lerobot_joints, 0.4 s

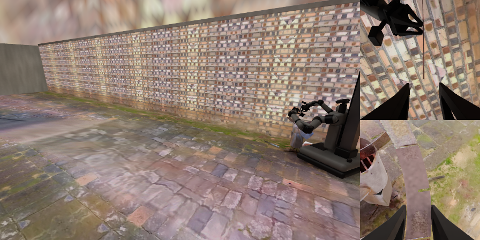R joints -27 43 0 -136 12 57 -79, 513 -81 511, 21 73 -64, 98 -18 12, 29. L joints 17 76 46 -140 -7 -41 -19, 442 129 553, 49 -86 -16, 17 28 -94, 35. Torso joints 11. Base. Camera -1045 2277 1124, 89 -35 -30, -37 -93 0
{"right_j1.pos": -27.2, "right_j2.pos": 43.1, "right_j3.pos": -0.1, "right_j4.pos": -135.7, "right_j5.pos": 11.8, "right_j6.pos": 57.3, "right_j7.pos": -78.9, "right_grip.pos": 32, "left_j1.pos": 17.4, "left_j2.pos": 76.2, "left_j3.pos": 46.4, "left_j4.pos": -139.7, "left_j5.pos": -6.8, "left_j6.pos": -40.7, "left_j7.pos": -18.6, "left_grip.pos": 39, "t1.pos": 10.8, "forward.pos": 0.0, "left.pos": 0.0, "turn_left.pos": 0.0}

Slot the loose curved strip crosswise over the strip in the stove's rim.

{"right_j1.pos": -27.2, "right_j2.pos": 43.2, "right_j3.pos": -0.1, "right_j4.pos": -135.7, "right_j5.pos": 12.0, "right_j6.pos": 57.3, "right_j7.pos": -78.9, "right_grip.pos": 0, "left_j1.pos": 11.4, "left_j2.pos": 82.2, "left_j3.pos": 34.6, "left_j4.pos": -141.7, "left_j5.pos": -12.3, "left_j6.pos": -32.7, "left_j7.pos": -10.8, "left_grip.pos": 33, "t1.pos": 10.8, "forward.pos": 0.0, "left.pos": 0.0, "turn_left.pos": 0.1}
